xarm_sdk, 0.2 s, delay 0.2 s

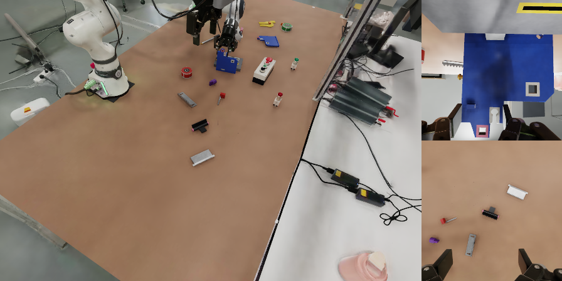R 527 -528 453, 4 -2 -100, -11 -99 1, 88. L 406 -73 116, 25 -94 -24, 97 26 -1, 55. Camera 859 -1163 863, -24 55 -80, 88 47 6
right.set_servo_cartesian([527.2, -527.9, 453.5, 179.2, -2.5, -6.4])
right.set_gripper_position(850)
left.set_servo_cartesian([406.2, -72.6, 116.3, -177.1, 75.9, 107.9])
left.set_gripper_position(533)

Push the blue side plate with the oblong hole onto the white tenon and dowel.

left.set_servo_cartesian([405.3, -68.4, 117.4, -177.0, 76.0, 108.0])
left.set_gripper_position(141)
